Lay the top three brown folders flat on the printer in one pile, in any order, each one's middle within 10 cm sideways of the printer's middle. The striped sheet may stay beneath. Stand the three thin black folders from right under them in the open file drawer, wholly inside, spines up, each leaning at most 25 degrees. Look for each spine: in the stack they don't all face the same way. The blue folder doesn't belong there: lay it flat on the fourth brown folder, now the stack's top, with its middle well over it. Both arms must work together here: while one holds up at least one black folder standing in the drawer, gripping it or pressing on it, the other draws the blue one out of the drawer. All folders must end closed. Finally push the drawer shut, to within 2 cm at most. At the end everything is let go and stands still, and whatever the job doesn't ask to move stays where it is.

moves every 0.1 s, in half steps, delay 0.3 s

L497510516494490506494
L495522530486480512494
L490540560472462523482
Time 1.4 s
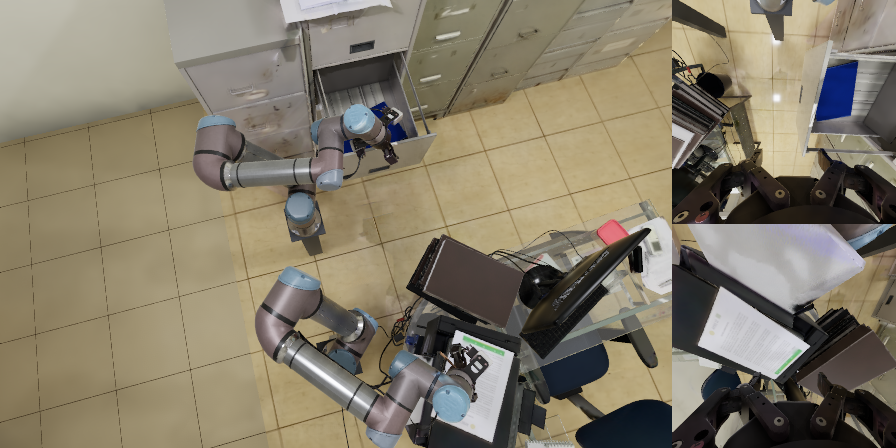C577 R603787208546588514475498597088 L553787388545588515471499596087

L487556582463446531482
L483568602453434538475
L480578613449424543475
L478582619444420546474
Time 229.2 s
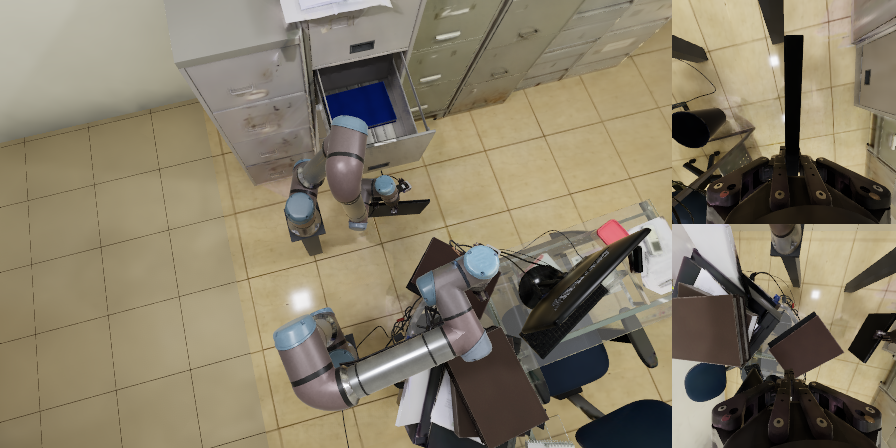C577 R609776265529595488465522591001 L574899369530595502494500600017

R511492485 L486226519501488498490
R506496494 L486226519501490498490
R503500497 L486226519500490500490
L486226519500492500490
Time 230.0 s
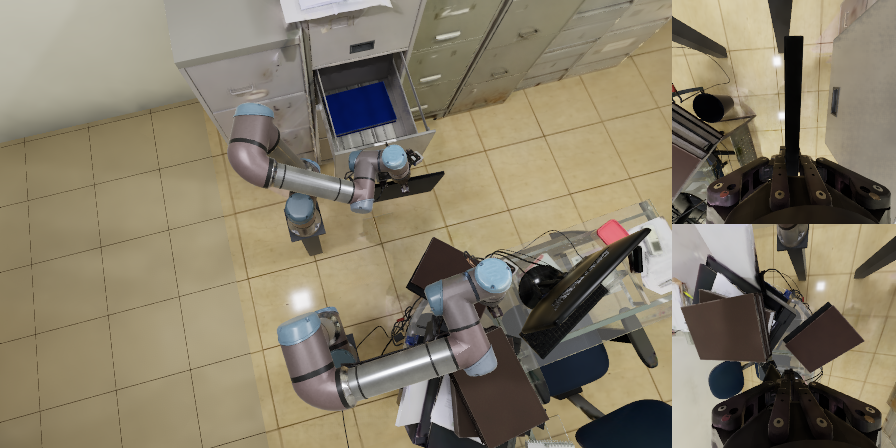C577 R616772255533593484474526593001 L573835374530595506482500598017

L470244562499492497490
L457278604499494497490
L446310640
L436366675
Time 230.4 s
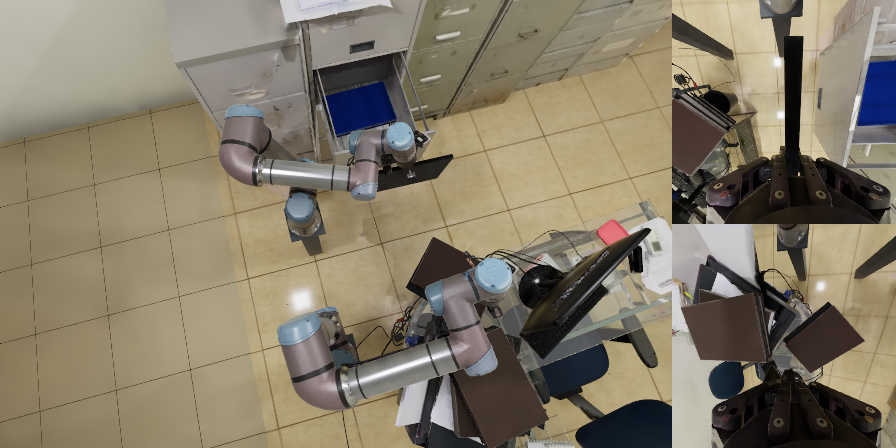C577 R616772255533593484474526593001 L571803377530595507479500598017

L428408700
L423446715
L420470725
L422492721
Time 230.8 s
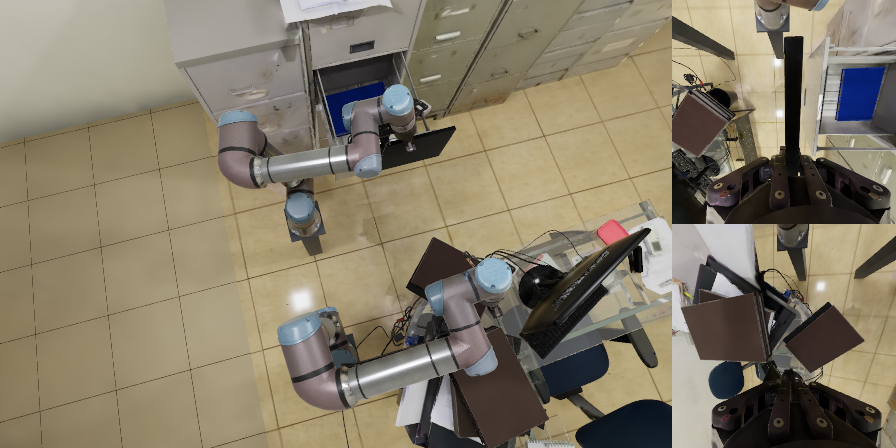C577 R616772255533593484474526593001 L566779392530595507477500597017

L425506716
L434522700
L440534687
L451540659
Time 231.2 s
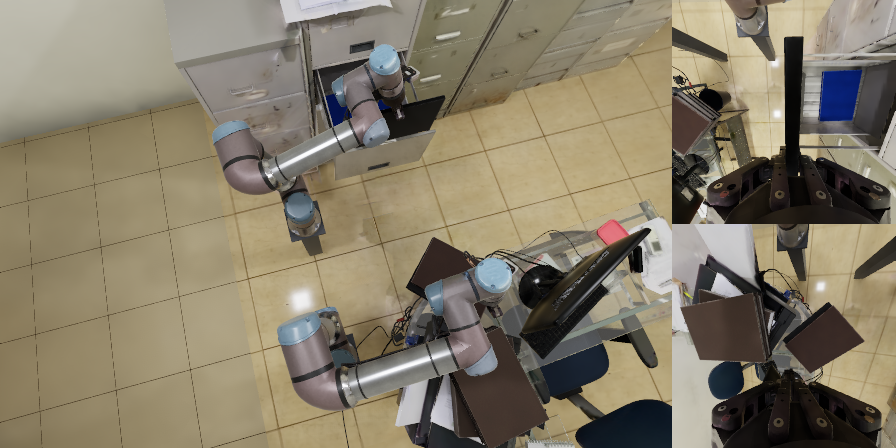C577 R616772255533593484474526593001 L557775417530595507477500597017

L460542636
L472532596
L482520564
L491510537
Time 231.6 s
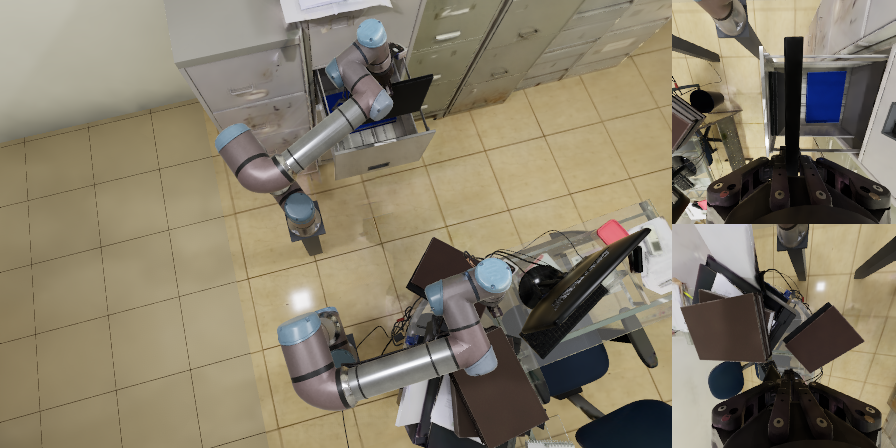C577 R616772255533593484474526593001 L550779439530595507477500597017

L496504520
L498500512
L500498508
L501498504
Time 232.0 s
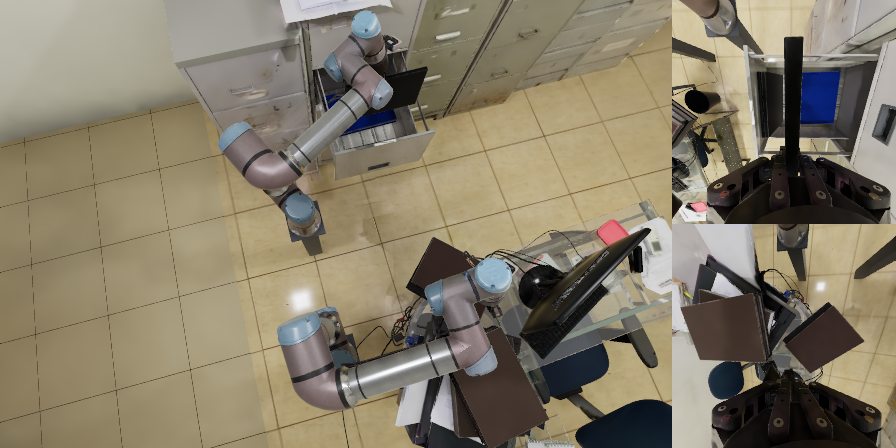C577 R616772255533593484474526593001 L547782448530595507477500597017

hold
hold
hold
hold
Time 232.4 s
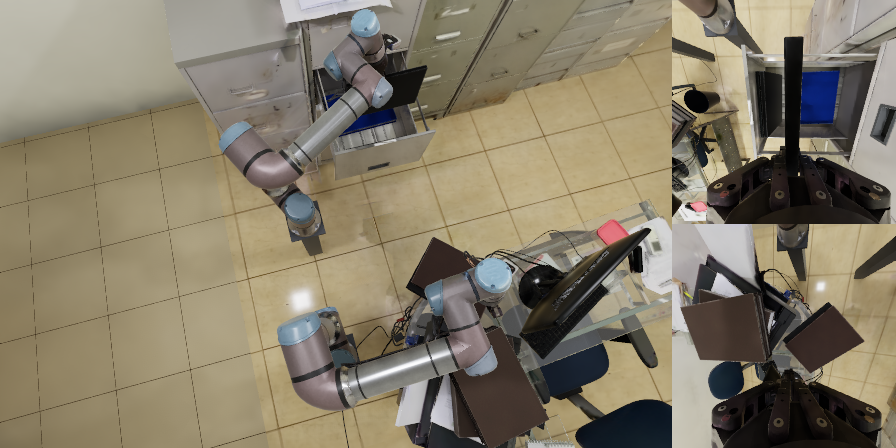C577 R616772255533593484474526593001 L547782449530595507477500597017

L498528499
L498554499
L498602499
L496640499
L496670501
L496690501497498501490
L496702501
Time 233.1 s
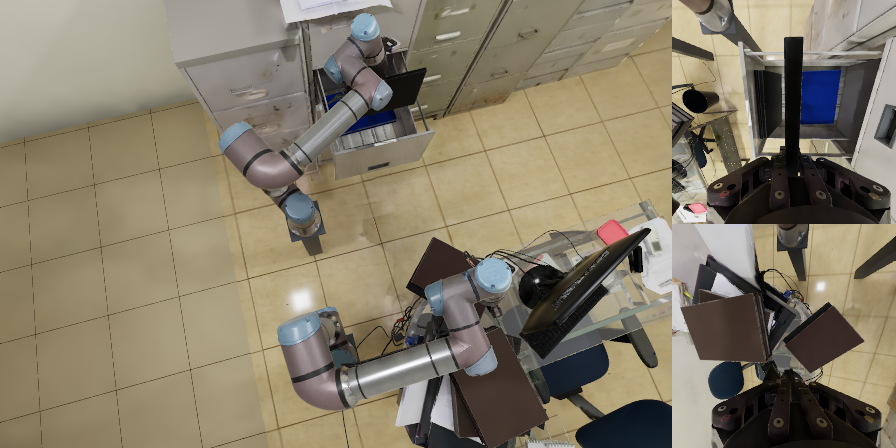C577 R616772255533593484474526593001 L547788450530595507477500597017

L494706500
L494706498
L495702496496500499490
L497694491
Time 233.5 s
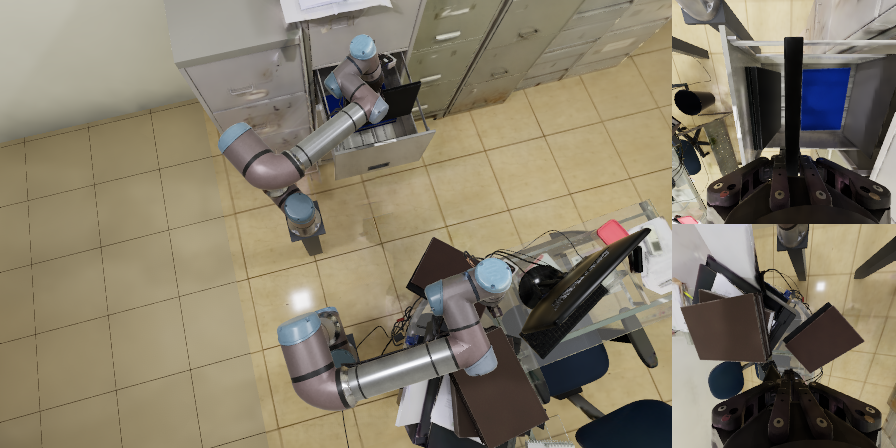C577 R616772255533593484474526593001 L547809450530595507476501597017

L498686487494500498490
L498670485494500500490
L498658485494500500490
L498628485
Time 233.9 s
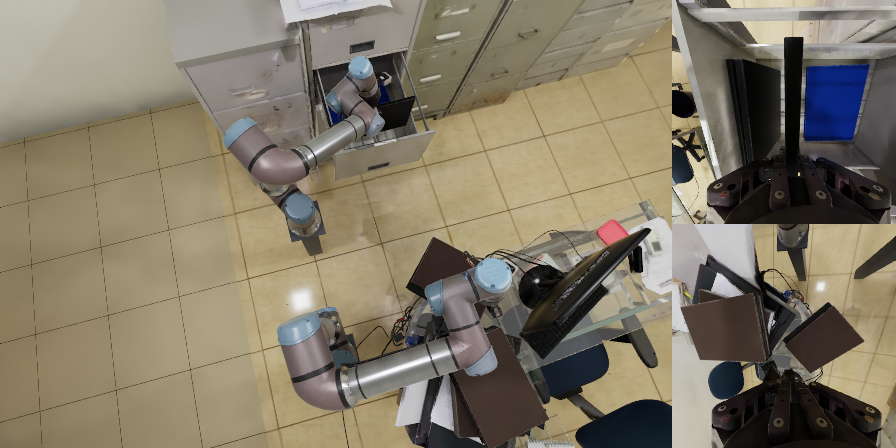C577 R616772255533593484474526593001 L547833450531595506476502597017

L498602487
L497568489498500499514
L498542493498500499513
L498524493498500499513
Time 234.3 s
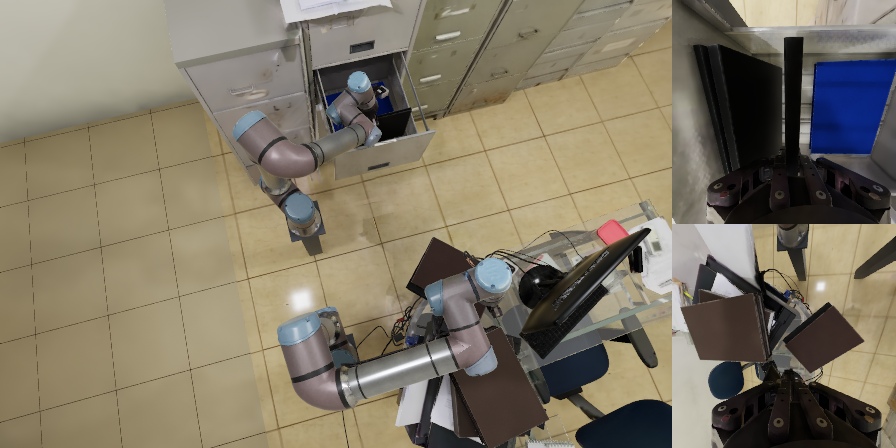C577 R616772255533593484474526593001 L547852449531595504476504597017

L499514496498500499513
L497510497497500501505
L497508497
L497506497
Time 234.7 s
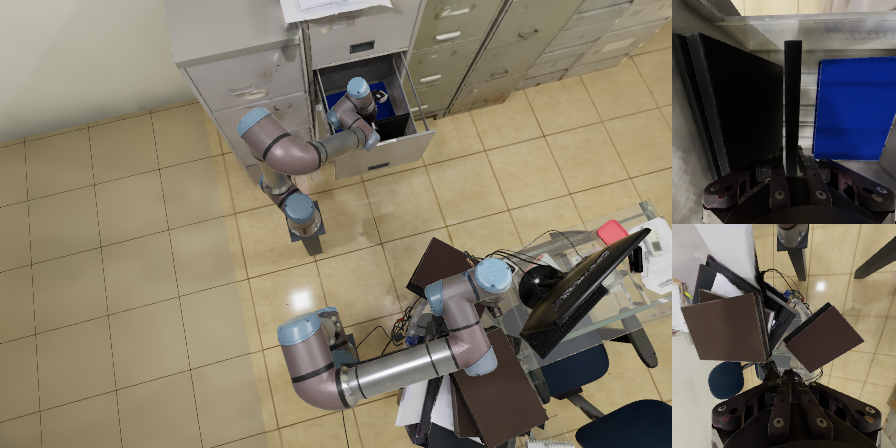C577 R616772255533593484474526593001 L547857448532595503476505597027

L497504497
L497504497
L498502499
hold
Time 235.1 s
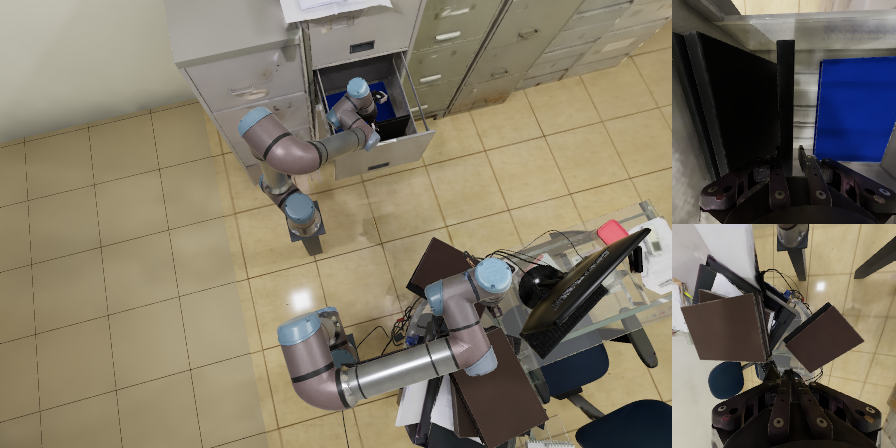C577 R616772255533593484474526593001 L547858448531595503476505597030

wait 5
L504494489492500498500
L507490477483500495500
L512486462471500493500
L514484454463500491500
L513482450461500490500
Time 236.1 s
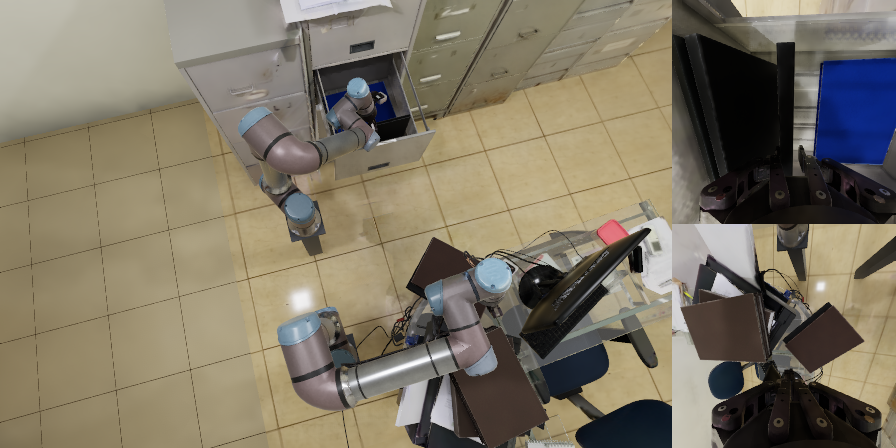C577 R616772255533593484474526593001 L547859447531595501476506597030

L514480448461500490500
L513478450463500491500
L513476452465500491500
L509482463473500494500
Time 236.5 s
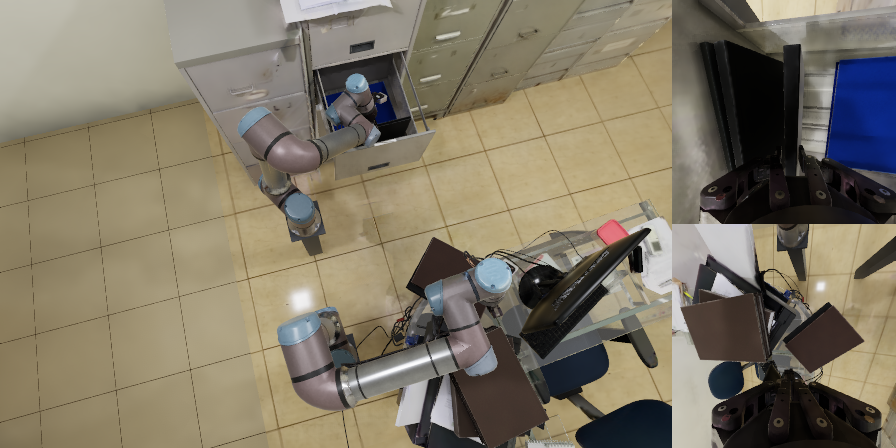C577 R616772255533593484474526593001 L548857442534593489477520595030

L508486475483500495500
L502468492490500497500
L501450504
L493424537508500502500
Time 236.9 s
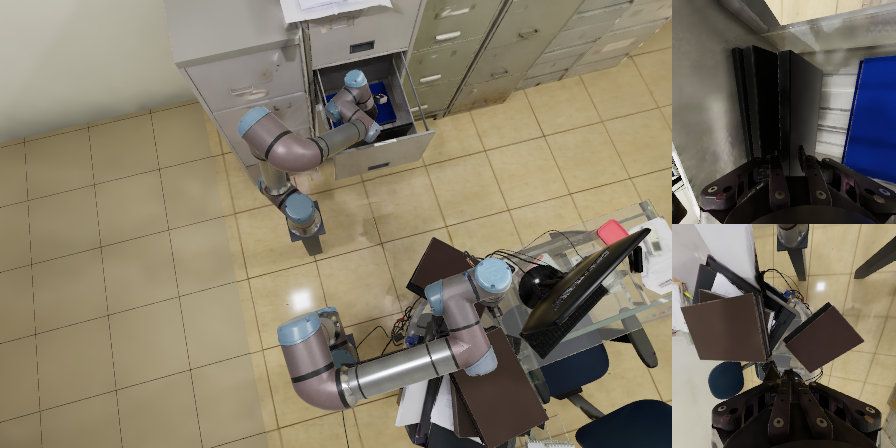C577 R616772255533593484474526593001 L550855437537590476478534591030

L486402567520500504500
L475408587529512507500
L471418596533522508500
L466448582527548508509
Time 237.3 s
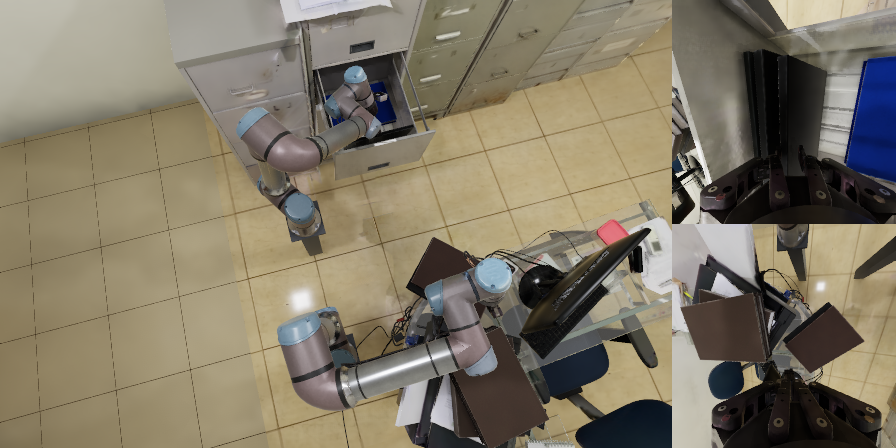C577 R616772255533593484474526593001 L550850437538589474478536591030

L465474565519568508509
L464496550510586507516
L463510539503598509516
L462518534501606509514
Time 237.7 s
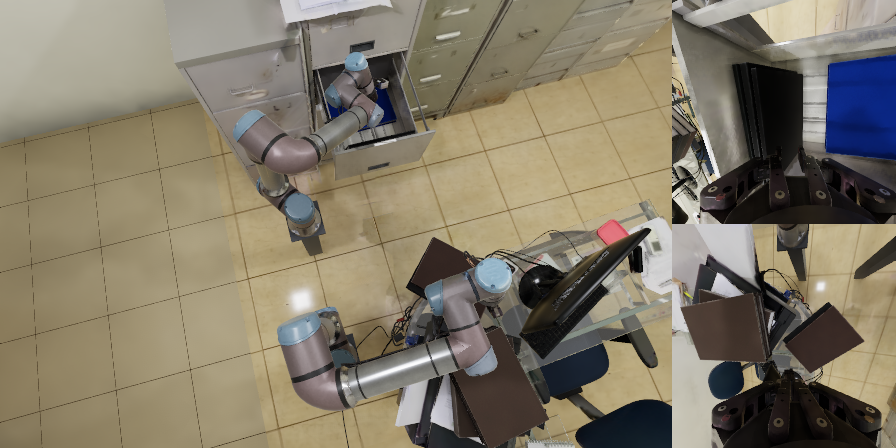C577 R616772255533593484474526593001 L546840448533593482486524596030

L461522532499610510513
L461524530499612510514
L461524530499612510513
L461524530497612510514
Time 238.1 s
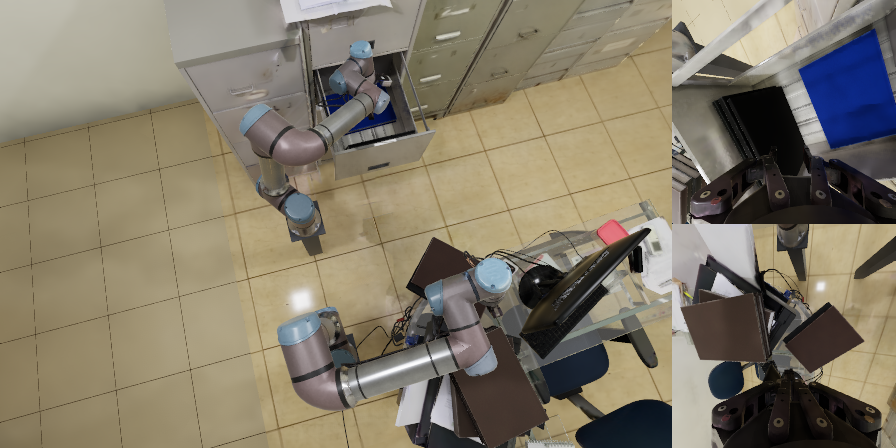C577 R616772255533593484474526593001 L542841453521594474522521595045

L463524531497612510513
L463524531496612511513
L463524531498614512513
L465524533498614512514
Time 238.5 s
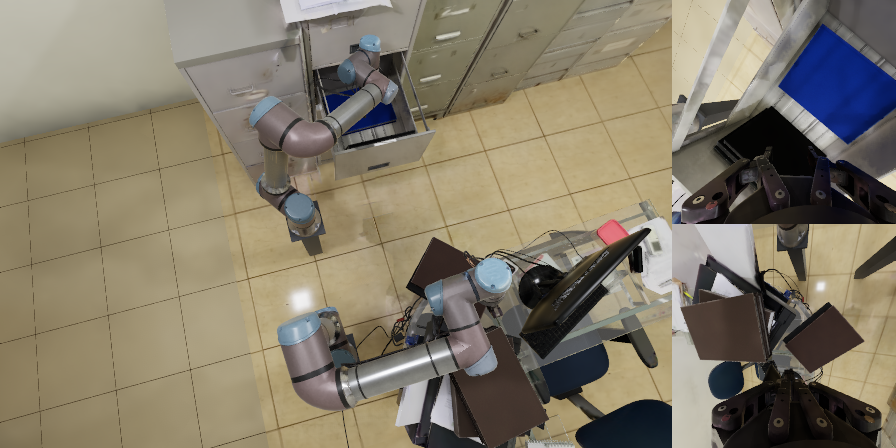C577 R616772255533593484474526593001 L537844457503595469562523575059

L465524533498614512513
L465532533499610510513
L467538532497606510513
L473572527497588510508
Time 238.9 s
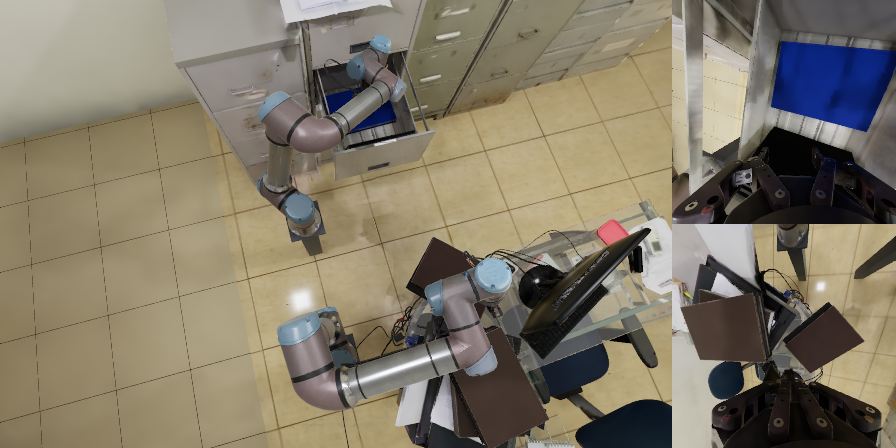C577 R616772255533593484474526593001 L532847461484594471588527539072

L477606520498574508508
L485636514498550506500
L491658508499530504500
L495652503499516502500
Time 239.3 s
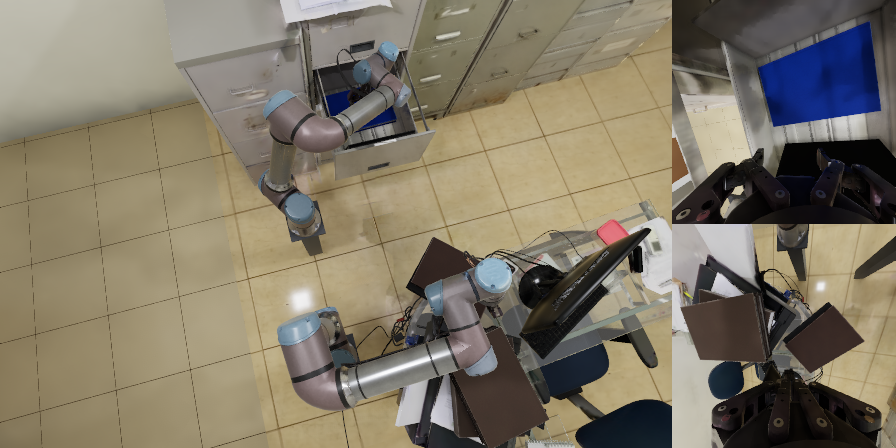C577 R616772255533593484474526593001 L528852465469593481595531498084

L498640499499508502500
L499600497
L499566497
L499538497
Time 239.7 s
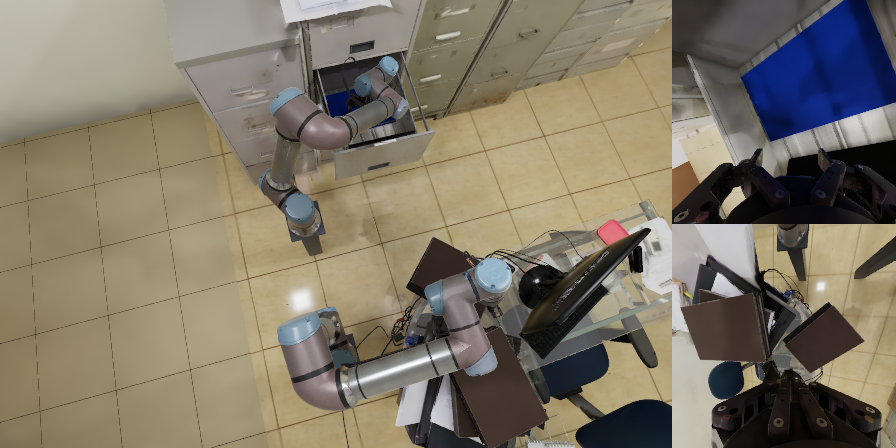C577 R616772255533593484474526593001 L527869467465593486593532482087

L499520497
L501510498
L501504498
hold
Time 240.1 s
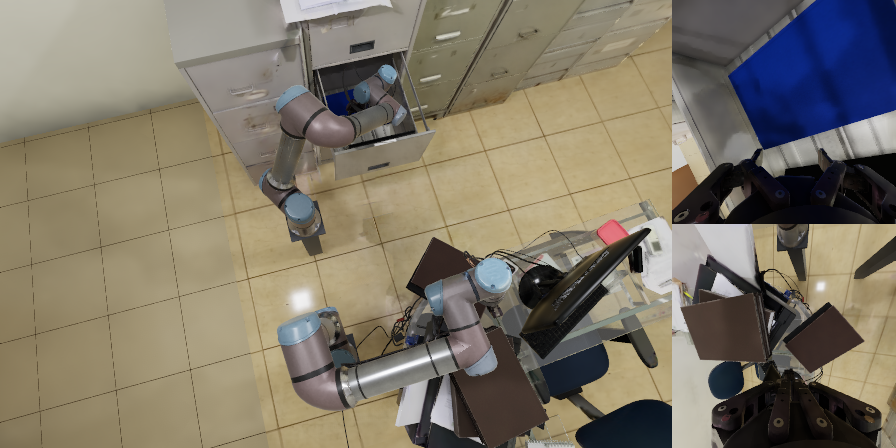C577 R616772255533593484474526593001 L527879467465593487593533481087

hold
hold
hold
R500498519498488493500 L501522498
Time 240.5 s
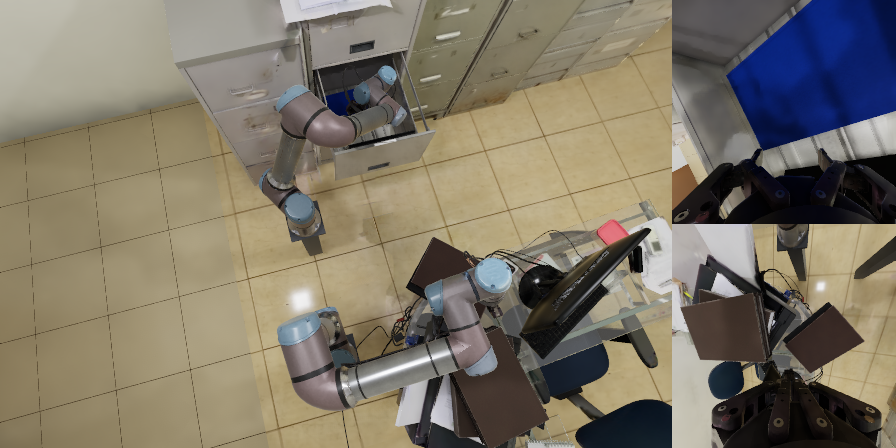C577 R616772255533593484474526593001 L527880466464592487593533481087

R500498535496478486500 L503544499
R496502574494456473500 L503574497
R491504604491440462500 L506594495
R476518645489428455500 L506602495
R462530677487420448500 L506602495
R437554705488424452500 L503576497
R417574723489430455500 L501552498
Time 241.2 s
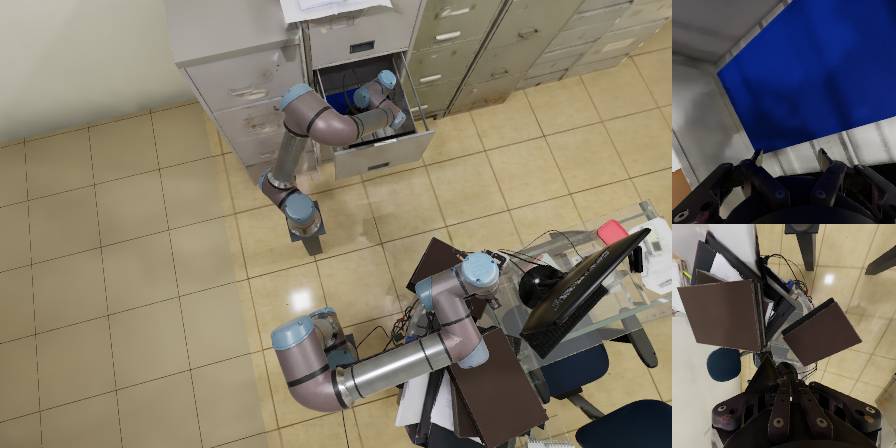C577 R616772262544589488463531588001 L527887466464592487592533481087

R398594730490442464500 L498528506
R384608734491452468500 L495514515
R376616734494458473500 L495506515
R372622733493462475500 L496502513
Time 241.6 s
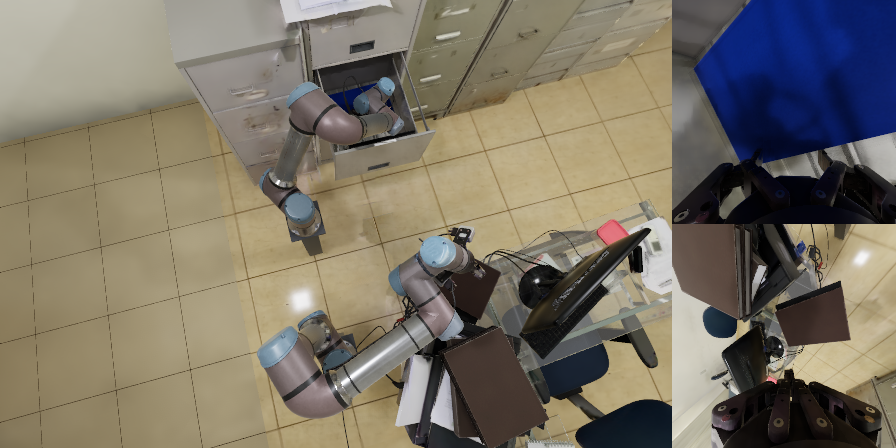C577 R610778286563578501445544571001 L528897466464592487592533481087

R370624732494464477500 L498488514503500499500
R370626732494466479500 L497478516504500499500
R370626732494466479500 L497458522511506499500
R370626732494466479500 L495440530518514497500
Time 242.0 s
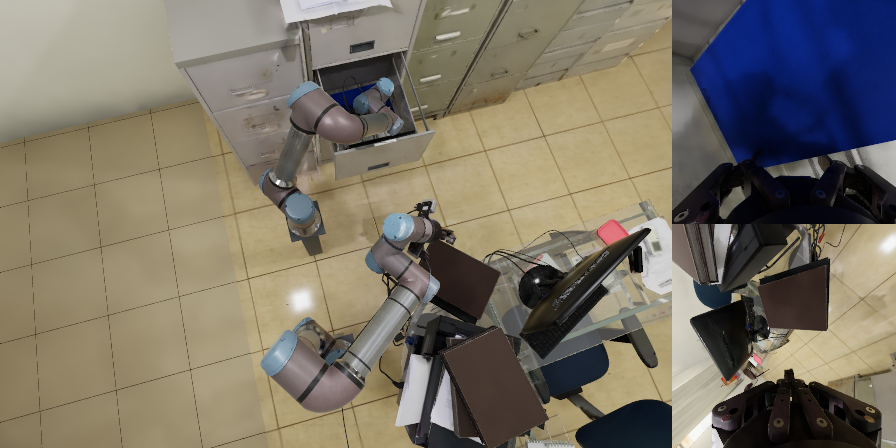C577 R597791314571570511439554558001 L527898467464592486592533481087

R378616718496468480500 L496424541523530494500
R385610703495470482500 L498418547525544493500
R403592671496476484500 L498410560526560491500
R418578642498480487500 L500406569524574491500
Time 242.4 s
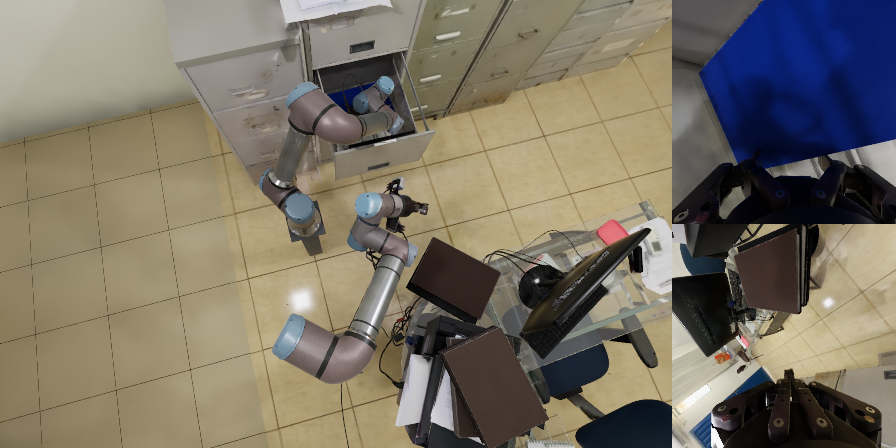C577 R582806342575564520436561547001 L527895469464593490592533480087

R445552598499486491500 L504404576521586492500
R464534562498492493500 L506402583521596494500
R481518534 L511404587518600497500
R491508516 L514404590515602498500
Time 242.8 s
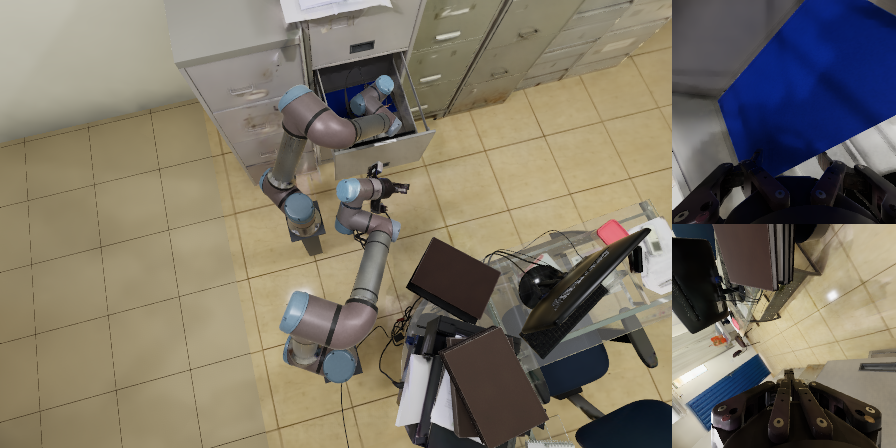C577 R570818364576559527436566539001 L526885475467594507586533462087

R496504507 L517406595514598502500
R497500503 L521410596511592505500
L521412596510584507494
L522412597510576509494
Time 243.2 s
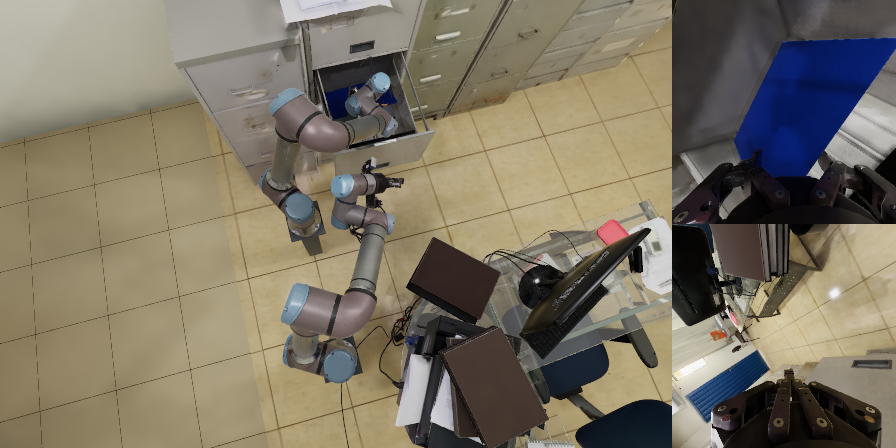C577 R567821370577557528436567537001 L528874485476594526565535433087

L512418590514554509463
L504422583518536510463
L498442560517520507460
L496460541513510504460
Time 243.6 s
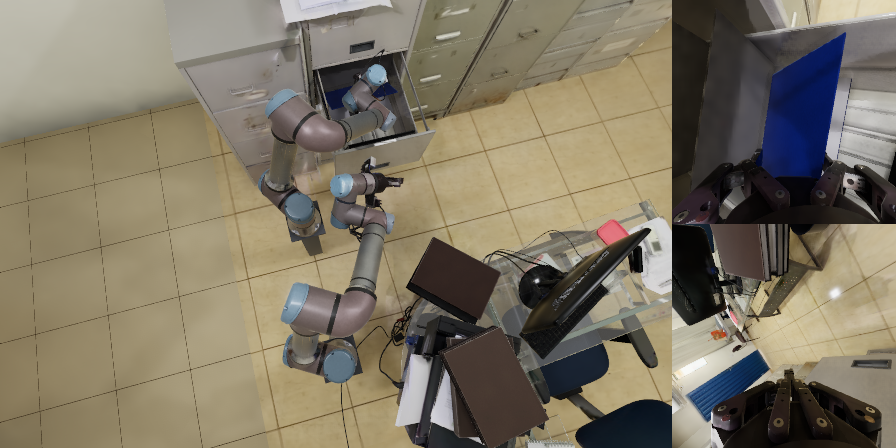C577 R566821370577557528436568537001 L530864496485592536536539415084

L497478524508504502460
L498488514504502501460
L500492508502500501460
L498494506502500501460
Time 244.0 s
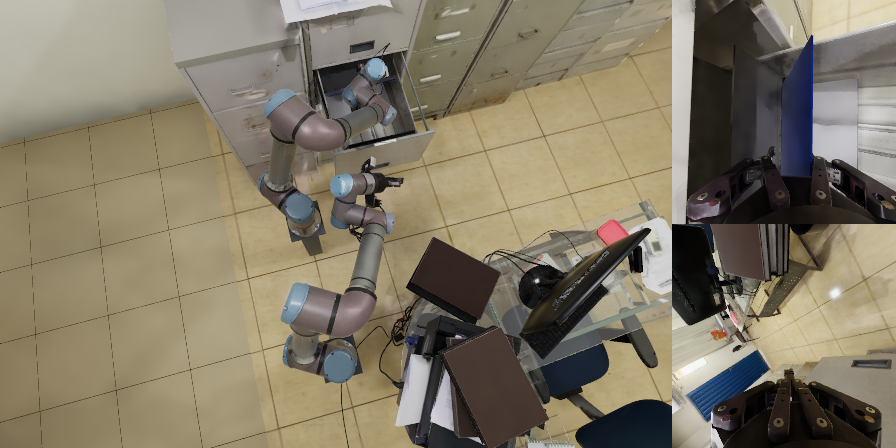C577 R566821370577557528436568537001 L531857504487589544525546414046

L499496504500500500473
L499498502500500500488
L500500500500500500495
L501500498500500500495
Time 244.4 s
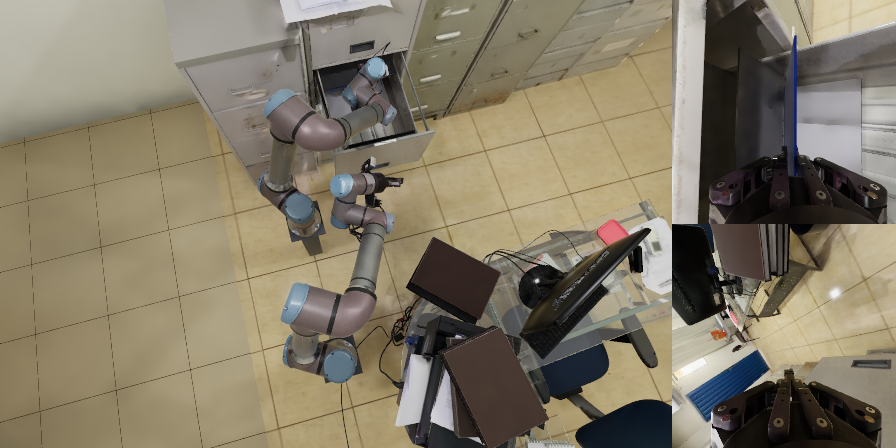C577 R566821370577557528436568537001 L531856505487588545524547415008

L501500498500500500495
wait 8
L501480496
L502462494498500499495
L502440492
L504420493497500497495
R489502522 L505408491
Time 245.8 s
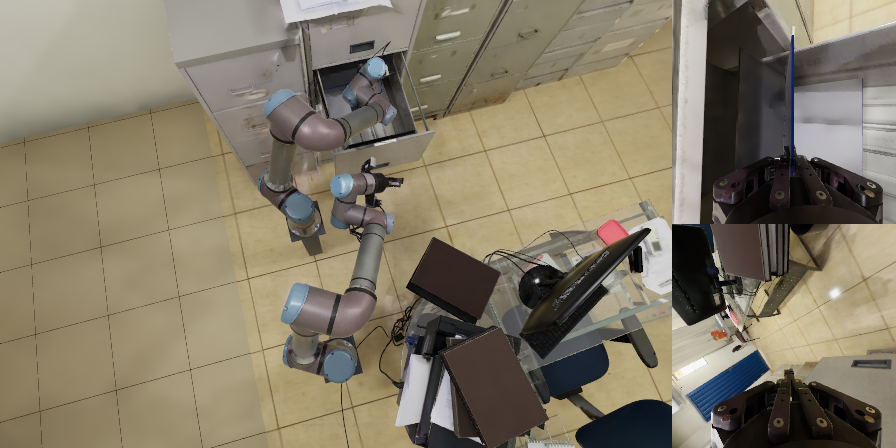C577 R566821370577557528436568537001 L530856505487588545524547415004

R479504542 L505404491497500497495
R457508585 L505402489495500496495
R440512620499498502500 L506402487493500496495
R422514650 L507402483489500496495
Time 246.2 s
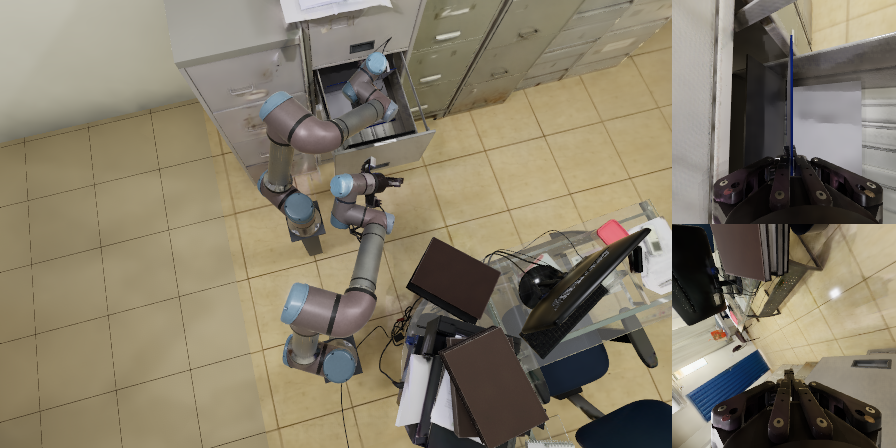C577 R566821371577557528436568537001 L531848503487589543524545414004

R412516670 L508402481487500496495
R405518678497498503500 L506402479485500495495
R403518679494498505500 L507402477483500495495
R406522663486496510500 L507406477483498493495
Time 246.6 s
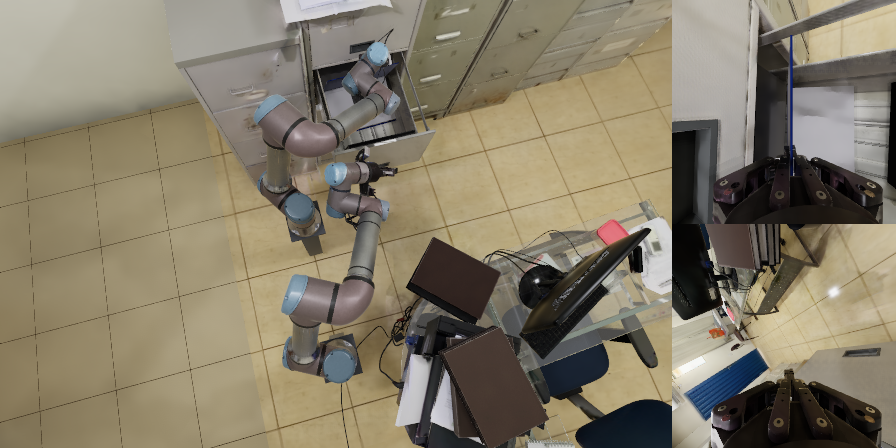C577 R560822383577557529436567537001 L532837502488591540524542413004

R408524648481494515500 L506408479483498493495
R414526624473492521500 L505430485487498494495
R416528608467492525500 L502450492493500496495
R424534592462490528500 L501470496
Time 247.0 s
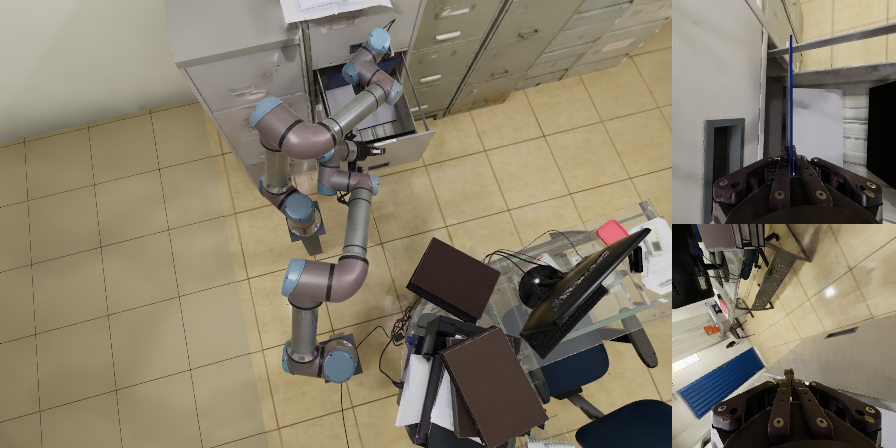C577 R549824405575560528434567535001 L532826499490594534525535410004

R428538578461490530500 L499482502
R446560554465490531500 L499486504
R463580532470492530500 L499490504
R476598516474494532500 L499492504
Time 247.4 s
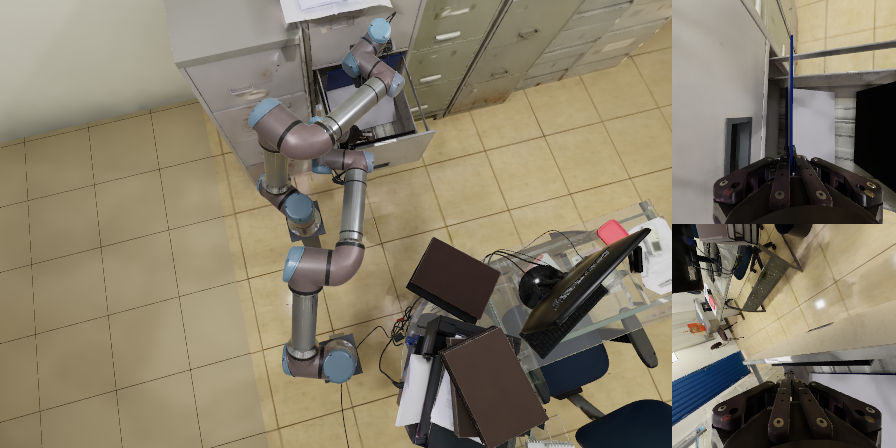C577 R539827419568570522427564524001 L533820497491595529526531408004

R487608507476494530500 L499494504
R494600500482496526500 L499496502
R496586499488496519500
R499570496492498512500
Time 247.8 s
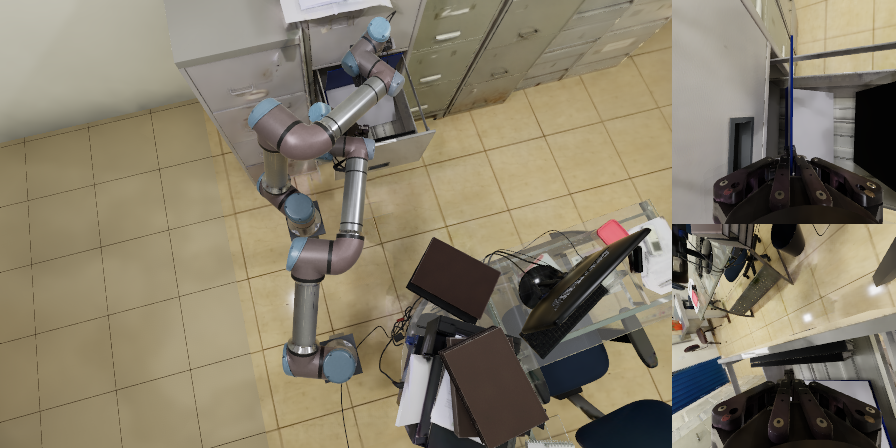C577 R534835424558580515418556513001 L533819497492595529526531408004

R501558496496498507500
R501544496
R501530496
R501516498
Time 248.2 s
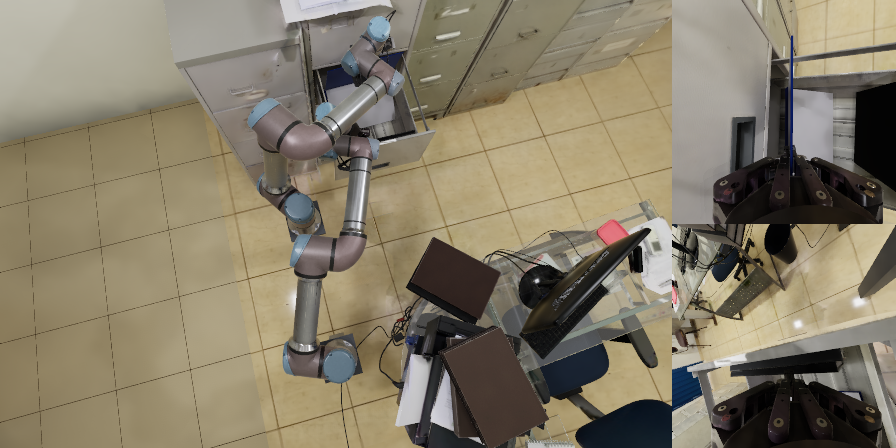C577 R533845424550586511414549509001 L533818497492595530526531408004

R501504498
hold
R501506498
R501510498
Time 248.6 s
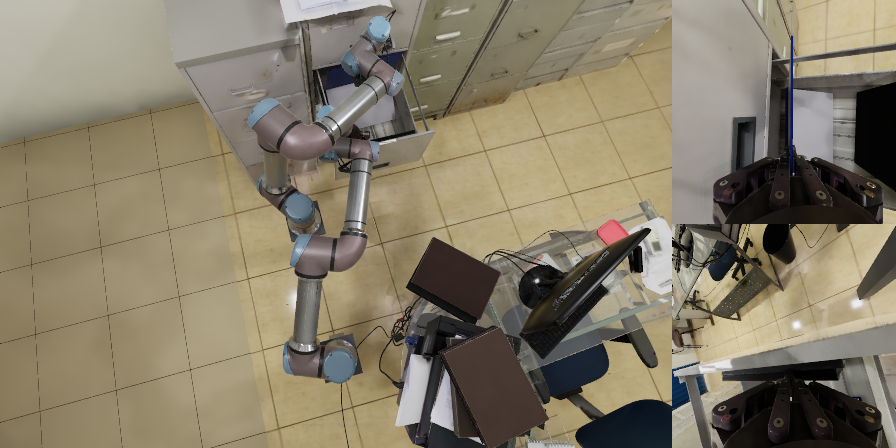C577 R533850424549586510413549508000 L533818497492595530526531408004

R501510498
R501510498
R501510498
R501510498
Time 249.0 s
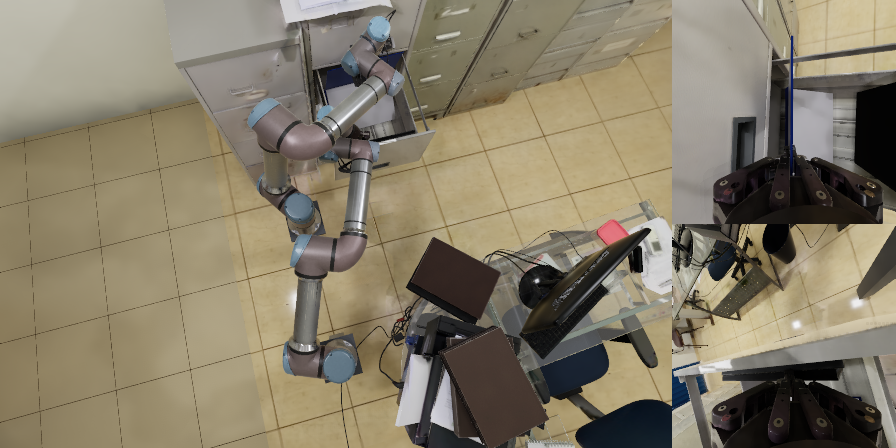C577 R533850424549586511413549508000 L533818497492595530526531409004

R501510498
R501510498
R501510498
R501510498
R501510498
R501510498
R501510498
R501510498
R501510498
R501510498 L505484485496500499495
R501510498 L509466469492500500495
R501510498 L516440448487500496495
R501510498 L521418431483498495495
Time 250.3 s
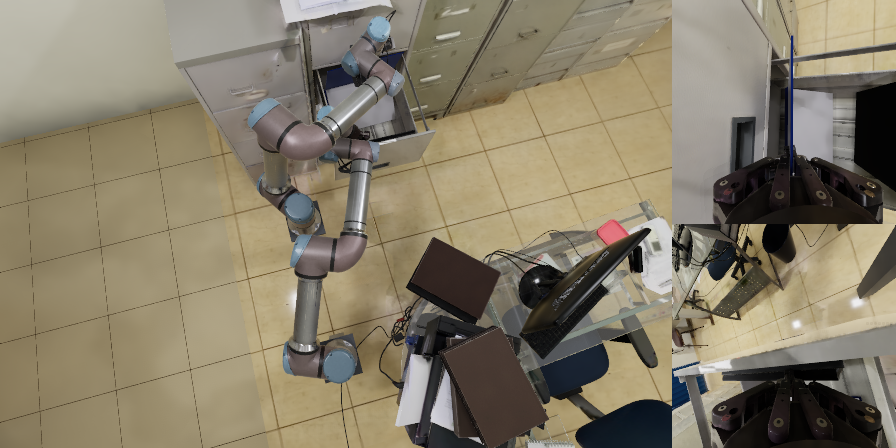C577 R533850424549586511413549508000 L533818497492595530526531408004

R501510498 L525416418481498494495
R501510498 L526418408481498494495
R501510498 L528428402483500495495
R501510498 L529436398485500495495
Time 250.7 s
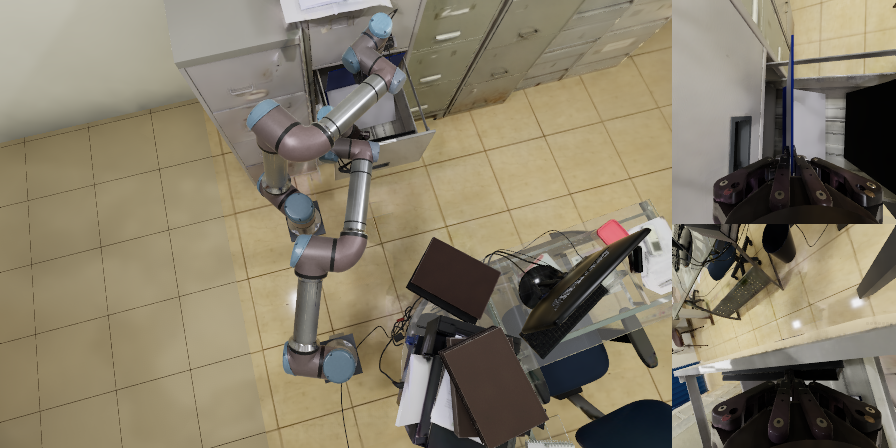C577 R533850424549586511413549508000 L534813492493597525526526407004

R501510498 L528440404489500496495
R501510498 L526442410493500496495
R501510498 L523432417
R501510498 L523420425503500499495
